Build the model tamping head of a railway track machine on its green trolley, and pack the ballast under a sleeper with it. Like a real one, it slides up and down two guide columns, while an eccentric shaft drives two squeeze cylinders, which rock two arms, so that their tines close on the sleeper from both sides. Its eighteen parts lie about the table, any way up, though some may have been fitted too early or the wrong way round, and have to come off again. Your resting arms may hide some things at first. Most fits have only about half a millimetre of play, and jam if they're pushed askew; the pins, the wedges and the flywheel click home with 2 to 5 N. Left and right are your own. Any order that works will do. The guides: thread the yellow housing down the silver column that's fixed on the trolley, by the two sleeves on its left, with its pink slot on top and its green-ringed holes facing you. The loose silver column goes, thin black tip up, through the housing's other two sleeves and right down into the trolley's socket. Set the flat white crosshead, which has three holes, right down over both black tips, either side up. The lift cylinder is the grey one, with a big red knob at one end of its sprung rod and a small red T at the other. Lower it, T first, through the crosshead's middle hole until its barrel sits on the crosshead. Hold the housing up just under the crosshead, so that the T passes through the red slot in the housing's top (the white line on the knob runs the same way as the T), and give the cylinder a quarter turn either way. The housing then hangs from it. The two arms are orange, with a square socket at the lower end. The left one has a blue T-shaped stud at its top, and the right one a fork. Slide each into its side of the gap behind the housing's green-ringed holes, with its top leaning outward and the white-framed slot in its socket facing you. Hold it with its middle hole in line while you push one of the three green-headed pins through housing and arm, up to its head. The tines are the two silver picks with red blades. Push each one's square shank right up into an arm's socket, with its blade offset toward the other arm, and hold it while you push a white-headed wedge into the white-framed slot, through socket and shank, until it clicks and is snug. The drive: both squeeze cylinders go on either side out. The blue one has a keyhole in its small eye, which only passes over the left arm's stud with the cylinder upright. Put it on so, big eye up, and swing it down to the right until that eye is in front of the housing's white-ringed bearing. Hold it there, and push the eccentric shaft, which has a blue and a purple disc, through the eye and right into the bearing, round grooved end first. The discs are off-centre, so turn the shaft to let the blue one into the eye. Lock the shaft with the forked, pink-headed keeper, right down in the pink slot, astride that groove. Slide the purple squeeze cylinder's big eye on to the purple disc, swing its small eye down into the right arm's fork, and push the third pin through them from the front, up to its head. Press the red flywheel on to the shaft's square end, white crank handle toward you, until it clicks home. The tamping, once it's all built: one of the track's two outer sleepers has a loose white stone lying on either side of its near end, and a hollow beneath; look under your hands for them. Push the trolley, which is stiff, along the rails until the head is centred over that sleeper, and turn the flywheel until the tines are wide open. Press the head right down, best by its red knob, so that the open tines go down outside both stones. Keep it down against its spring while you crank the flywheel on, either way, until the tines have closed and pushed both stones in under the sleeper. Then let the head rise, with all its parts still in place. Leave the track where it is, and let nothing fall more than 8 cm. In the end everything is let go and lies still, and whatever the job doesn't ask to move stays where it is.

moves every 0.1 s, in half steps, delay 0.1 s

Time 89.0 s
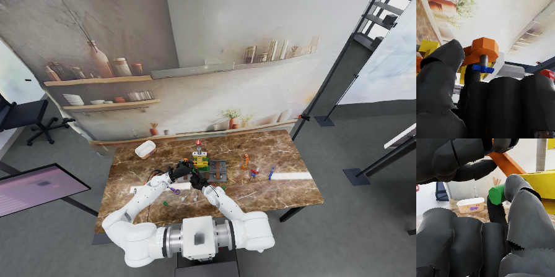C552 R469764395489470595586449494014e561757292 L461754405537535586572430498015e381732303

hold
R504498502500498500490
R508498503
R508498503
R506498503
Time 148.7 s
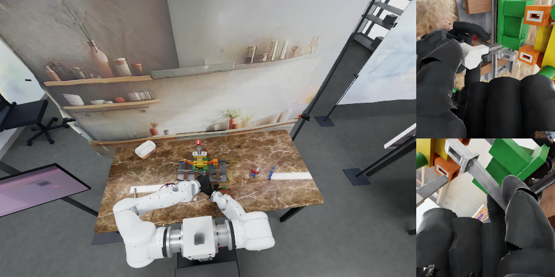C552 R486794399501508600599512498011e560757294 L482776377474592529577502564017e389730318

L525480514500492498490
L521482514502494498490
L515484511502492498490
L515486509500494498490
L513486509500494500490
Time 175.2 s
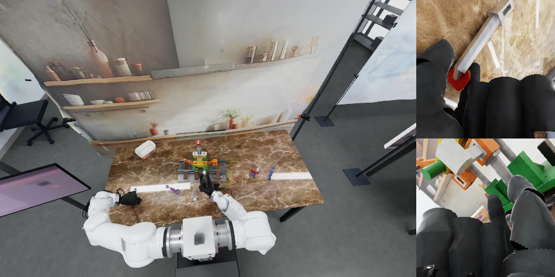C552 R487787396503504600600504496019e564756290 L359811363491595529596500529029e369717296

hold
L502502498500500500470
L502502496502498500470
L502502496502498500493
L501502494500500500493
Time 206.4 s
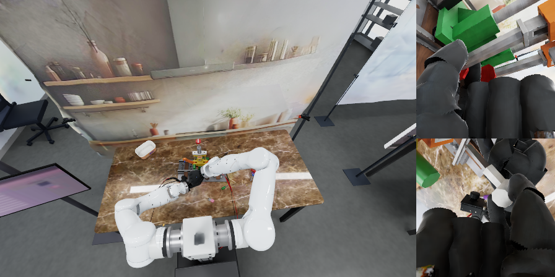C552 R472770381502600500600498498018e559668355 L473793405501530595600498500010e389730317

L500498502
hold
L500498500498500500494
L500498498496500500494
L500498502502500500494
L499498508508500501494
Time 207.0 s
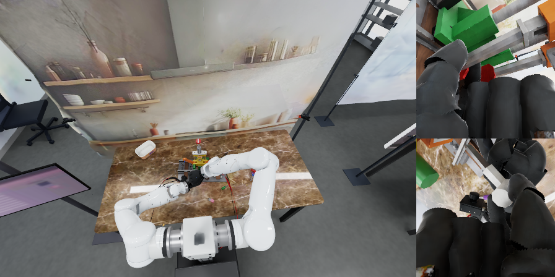C552 R472770381502600500600498498018e559668355 L473792404501531595600497499010e388729317

L500500504504500500494
L500504496496500500494
L500504496
L500504498
hold
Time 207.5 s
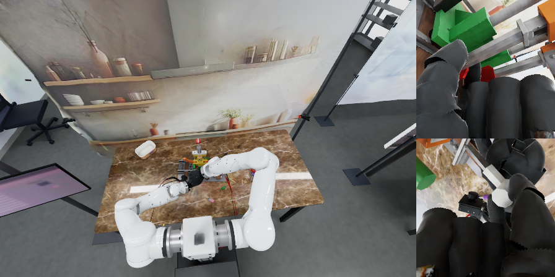C552 R472770381502600500600498498018e559668355 L473792405502530595600497499010e389729318

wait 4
L498504500
L498506500
L496506498
L496506498
L496506498
L496506498
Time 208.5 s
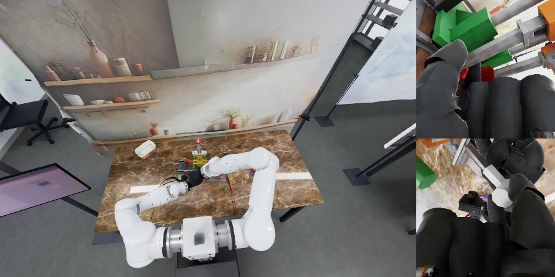C552 R472770381502600500600498498018e559668355 L473792405502530595600497499010e389730318

L496506498
L496506498
L498504498
L498504498
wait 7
L502500500500500498494
L506500501501500494494
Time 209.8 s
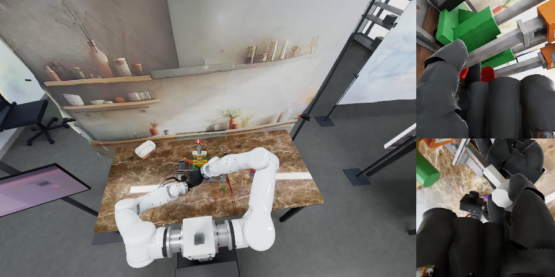C552 R472770381502600500600498498018e559668355 L472793405502530595600497499010e389730317

L508500501501500490494
L510498503501498490494
L508498505503498492494
L508500503501500492494
L504502500
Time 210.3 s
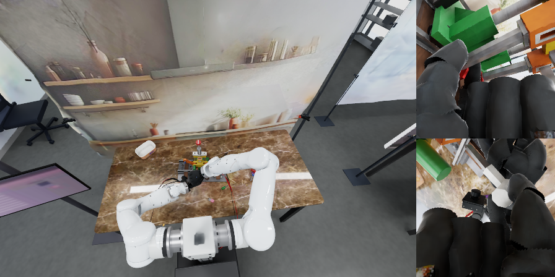C552 R472770381502600500600498498018e559668355 L474793405503528596599490499010e390731317

hold
hold
hold
L502498500
L502496500
L500496500
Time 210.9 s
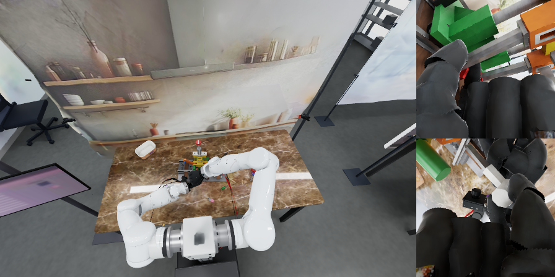C552 R472770381502600500600498498018e559668355 L474793405504529596599489499010e391732317

L498496500
hold
hold
L500498502
hold
L500498502
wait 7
R499498506502502498490
R499498510504506498490
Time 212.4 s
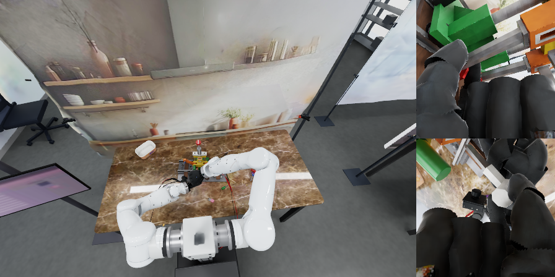C552 R473770381502600500600498498018e559668355 L474793405504529596599489499010e390732317

R495494514506506501490
R495494510504504500490
R495496506
R496498502
hold
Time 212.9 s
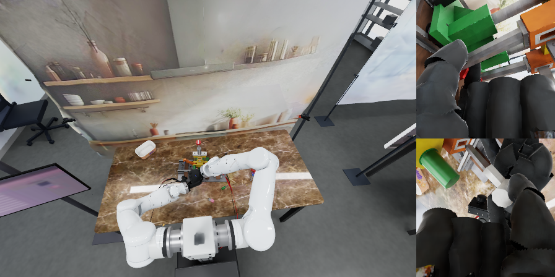C552 R472770384503600503600497494018e559668355 L474792405504529596599489499010e390732317

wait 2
R499498506
R499500512
R499500510
R499502508
R501502510
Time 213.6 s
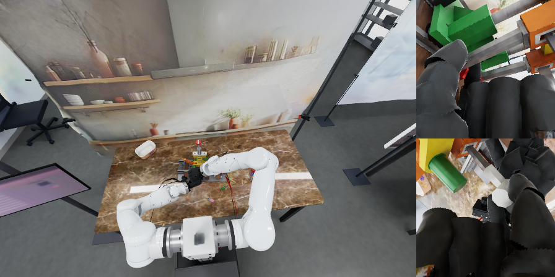C552 R472769386503600504600497494018e558668355 L474792405504529596599489499010e390732317

R501502510
R501500512
R501500514
R499500512
R499500512
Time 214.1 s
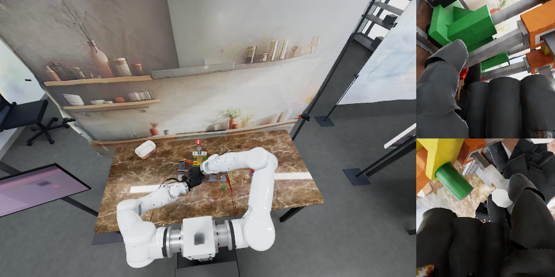C552 R472769388503600503600497494018e557669355 L474792405504529596599489499010e390732317

R501500514
R501500512
R499500514
R501500516
R501500512
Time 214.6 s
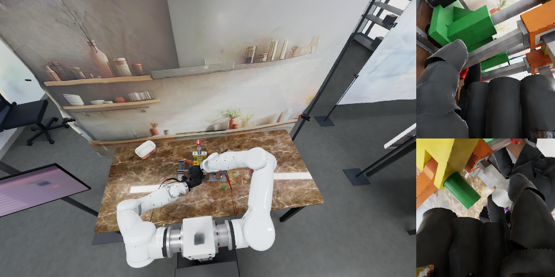C552 R472770391503600503600497494018e557669356 L474792405504529596599489499010e390732317

R499498510
R499498510
R499500512
R499500512
R501498508
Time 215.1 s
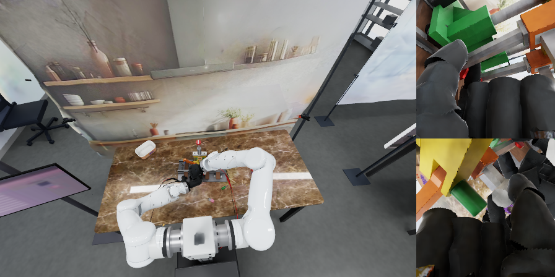C552 R472770393503600503600497494018e556670356 L474792405504529596599489499010e390732317

R500500500
hold
hold
hold
R502498500498500500515 L500500500500500500516
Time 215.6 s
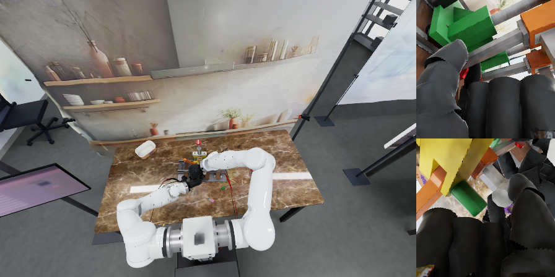C552 R472770393503600503600497494018e556670356 L474792405504529596599489500010e390732317

R502498500498500500515 L500500500500500500516
R500498500500500500513 L500500500500500500512
L498504502
L498504502
hold
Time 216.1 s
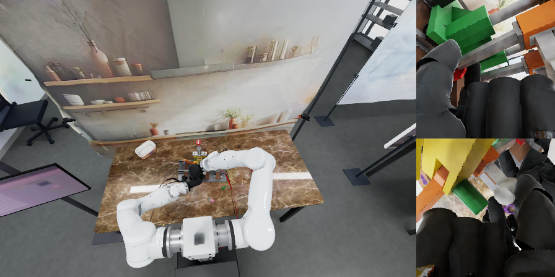C552 R472770393503600503600497494028e556670356 L474792405504528596599488499019e391732317

hold
hold
R506490472500500500512
R511480445500500500512
R509482447500500500506
R535496467502502502500
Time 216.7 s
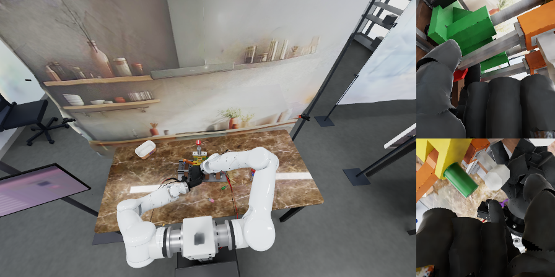C552 R473767387503600503600497494038e560667354 L474792405504528596599489499019e391732317

R562506479504506502500
R578512479506508503500
R546508484e548506484
R547510488502504500500e548510482 L499496488
R559512491504504502500 L498494478
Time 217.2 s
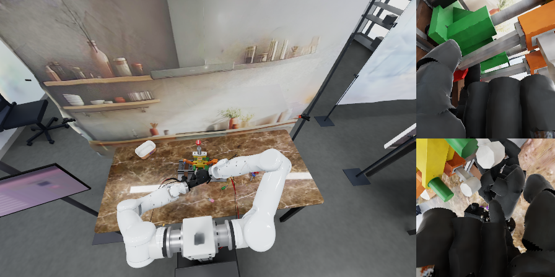C552 R485767383501600508599500490038e571666350 L474792405504529596599489500019e390732317

R577516491506508503500 L497494470
R551512493504506500500 L498500476
R549512494502504500500 L498498474
R560512497506504503500 L499496470
R579518497506508503500e560518459 L497496464
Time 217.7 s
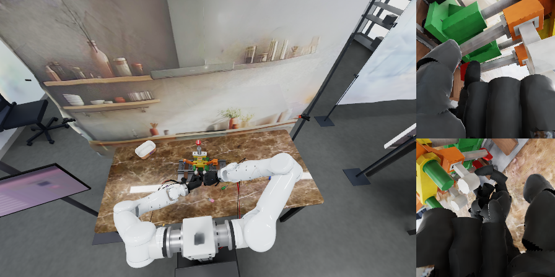C552 R499770382499599513599503486038e582667344 L474790400504528596599488500019e387731315

R551514495502506502500e543516472 L498498474
R548514498502506502500 L499502488
R560516499506504503500 L498504496
R578522501506508503500 L498504496
R552514501504506502500 L498504496
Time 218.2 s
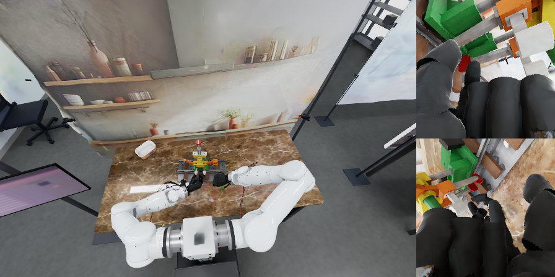C552 R514773382497598518598506482038e593670336 L474789397504528596599488499019e385730313

R552514505504506502500 L498504496
R562516508506506503500 L498504496
R578524509506508501500 L498502496
R550516504504506500500e527520468 L498502498
R550516506504506502500e525522468
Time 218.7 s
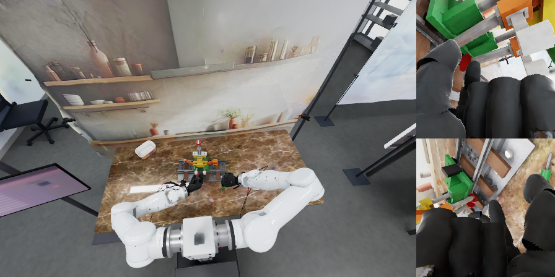C552 R528777383496597523597509477038e600674328 L474789396504528596599489499019e385730313

R559518509504506502500
R577526513506508503500
R551518509504506500500
R551520509502506500500
R559520511504506502500
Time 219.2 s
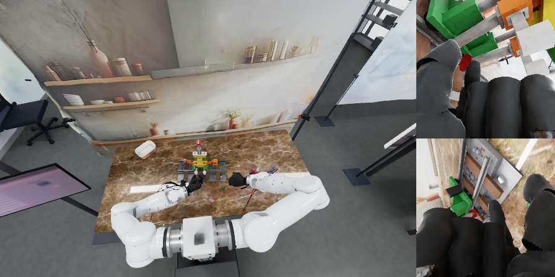C552 R541780386495596528595513473038e605678322 L474789396504529596599489499019e385730313

R577528515506508501500
R552522507
R549522508504504500500e507520491
R557524515506504503500e505524494
R574530521506508503500
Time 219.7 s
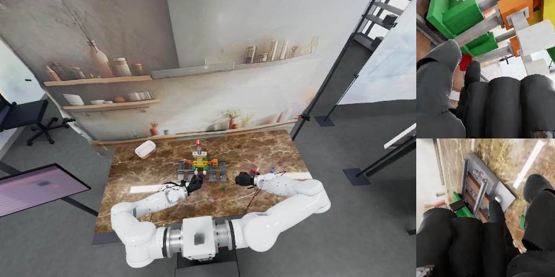C552 R554784390494594533594517470038e607682319 L474789396504529596599489499019e385730313

R549520512502506500500
R547522512502504500500
R554522521504504502500
R566530522506506501500
R547522514
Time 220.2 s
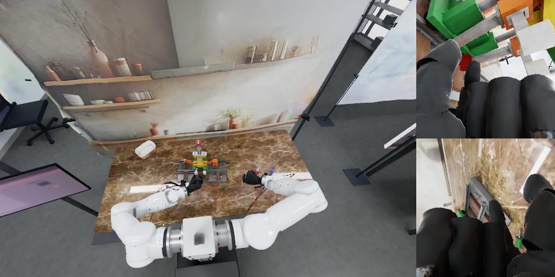C552 R568788395493592538592521466038e606686321 L474789396504529596599489499019e385730313

R537520511502504500500
R533516515
R531518511502502500500
R525516508
R522514506500502500500
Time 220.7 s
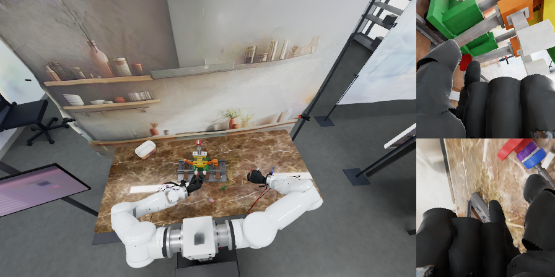C552 R577792399494591541590523464038e604691324 L474789396504529596599489499019e385730313

R518510506
R514508505502502500500
R512508505
R512510503
R512508505
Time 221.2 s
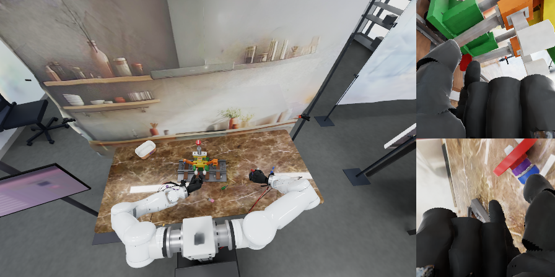C552 R581794401494590542590524463038e603693326 L474789396504529596599489499019e385730313

R508506503
R502504500
R500504498
hold
hold
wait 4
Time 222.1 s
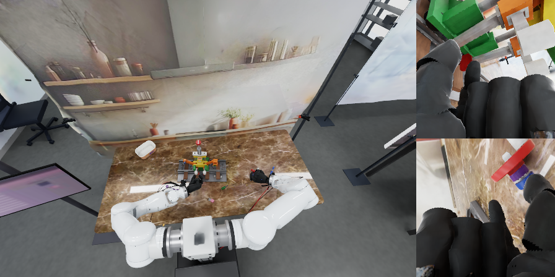C552 R582795401494590542590523463039e602695327 L474789396504529596599489499019e385730313

hold
R498518504506502501500
R495534508508502503500
R494538503506502501500
R498532504
R498526504504502500500
R498522504
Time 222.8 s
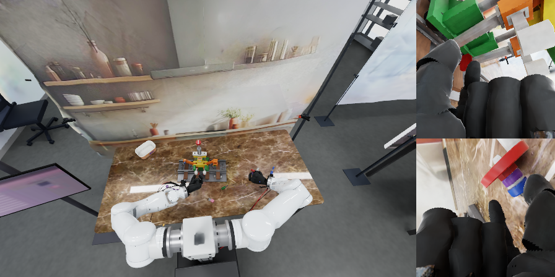C552 R581801403494588547589526462039e599701330 L474790396504529596599489499019e385730313

R500520500
R500510502
R500510502
R500512504
R500516502
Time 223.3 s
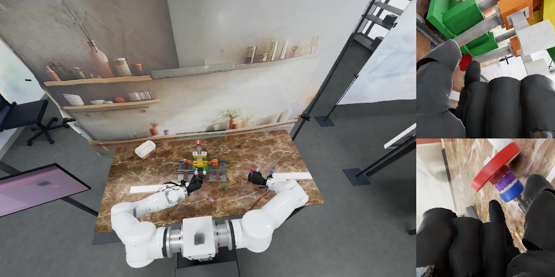C552 R581805404494588548589527462039e597706331 L474790396504529596599489499019e385730313

R500512502
R500506500
hold
hold
hold
R502498500502500500460
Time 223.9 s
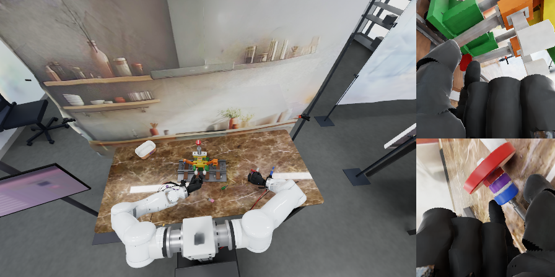C552 R581806404494588548589527462039e596708331 L474790396504529596599489499019e385730313

R502498500504500500460
R502498500502500500479
R502498502500500500479
R502498502500500500479
hold
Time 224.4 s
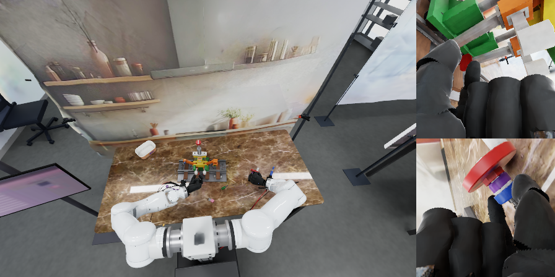C552 R581806404494587549589527463024e597707331 L474790396504529596599489499019e384729312

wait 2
R490458497498496500490 L501474468504512502506
R479418492498492498490 L502450436506522505506
R459418490498486500490 L500442434506526505500
R441442485496482500490 L501446444506524503500
R438458478494480497490 L500450452508522503500
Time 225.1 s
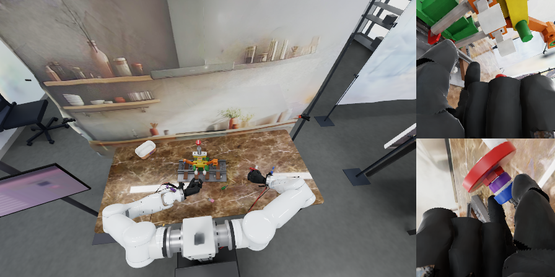C552 R575795402491588546592525469024e601696329 L474782385517526595599492485024e378724309

R440460481496480498490 L500454456506522503500
R438460480496478498490 L500454460506522503500
R440462479494478497490e512474483 L497454462508522505500
R440460479494480497490e512478481 L497456466508524505500
R437458482496480500490 L497458470506524503500
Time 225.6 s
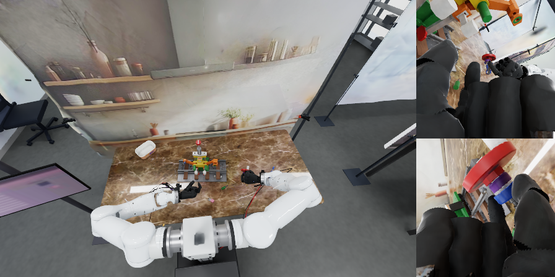C552 R560787395486591539597520486024e603687327 L474771374535522591594496465024e371716304

R435458482496478500490 L496458474506522503500
R438462478494478497490 L498460478506522505500
R436462478494478497490 L498460482508522505500
R436462478496478498490 L495460486508522503500
R436462476494476497490 L495462490508522503500
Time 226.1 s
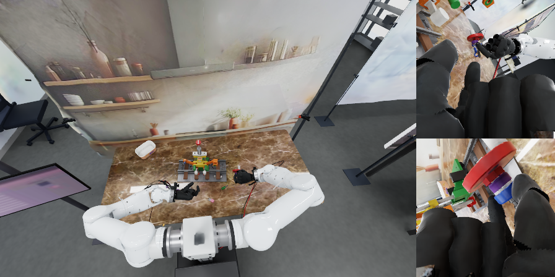C552 R545777390481593531598519503024e603681326 L473762367552519583585501447024e368709302

R436462476494476497490 L494464495508522503500
R438462478496478496490e491484509 L494464497508522503500
R438462478496478498490e491486509 L494466503508522505500
R434460478494478499490 L493468509508522505500
R436462478494476497490 L495468512508522503500
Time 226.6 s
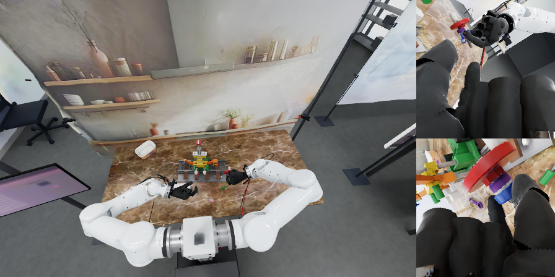C552 R530769384479595522596517521024e600676329 L471755364568517571572506431024e367706303

R436462478496476496490 L497480510506512503500
R436462478496478498490 L501490508
R436462476494478497490 L502496502
R438462478494478497490 L502496500
R436462478496476498490e470486525 L502496500
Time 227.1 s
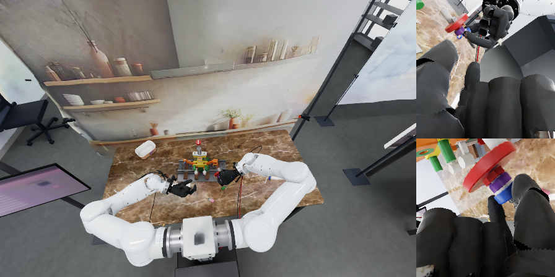C552 R514760378478597512591516539024e593670336 L471752366572517567567509426024e368704306

R438464478496476498490e470490525 L502496500
R436464476494478497490 L502496500
R436466476494478495490
R442468479496480496490
R463478489498486498490
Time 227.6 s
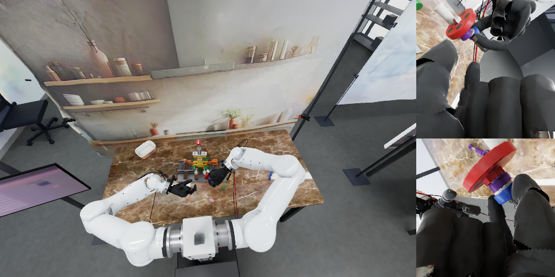C552 R499751372479598503582516555024e584667343 L471752366572516567566509426024e368704306

R471482491498490500490
R473484492498490498490
R471484489498490498490
R477486492498492500490
R482488494498494500490 Le500510496
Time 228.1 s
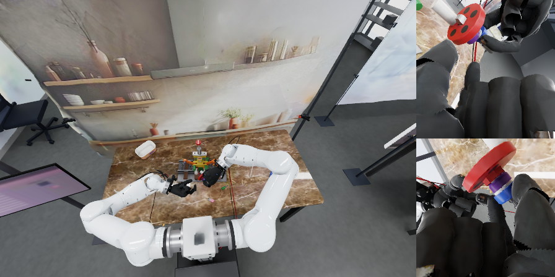C552 R491747370480598499577516562024e577664346 L471752366572516567566509426024e368704306

R484492495498494498490 Le500510496
R486494495
R486492495498496500490e495506506
R488492495498496500490e495506506
R488494497500494500490
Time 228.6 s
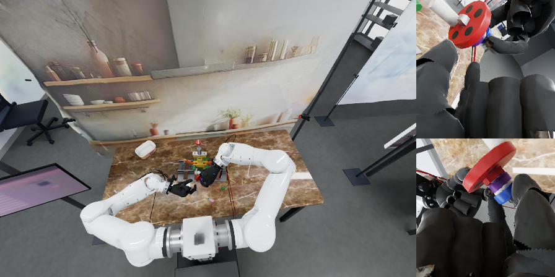C552 R487745368481598497574516565024e574664348 L471752366573516567566510426024e368705305

R494498497
hold
hold
hold
L513504513496498498500
L524506524494496495500
